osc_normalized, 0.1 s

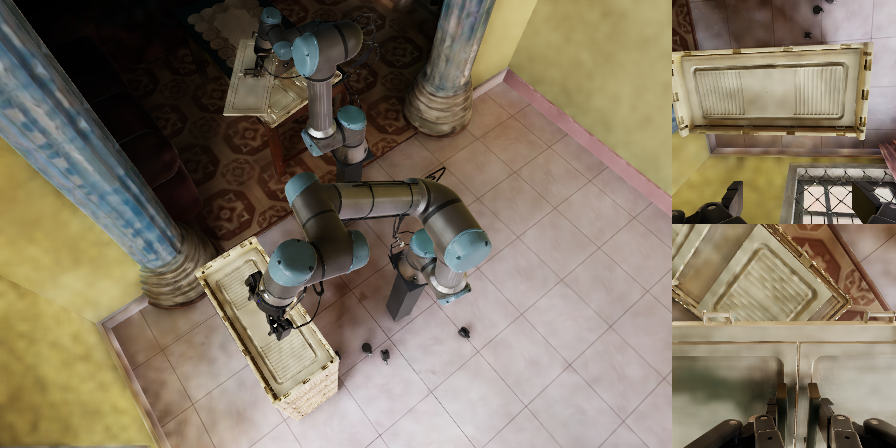R 243 -765 758, 29 -18 -94, 48 88 -2, 37. L 583 417 1188, 31 -8 -95, -15 98 -13, 88. Camera 540 727 2162, -19 -41 -89, -91 42 0

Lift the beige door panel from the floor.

[0.139, 0.149, 0.080, 0.004, -0.001, 0.146, 1.00, 0.000, 0.000, 0.000, 0.000, 0.000, 0.000, -1.00]
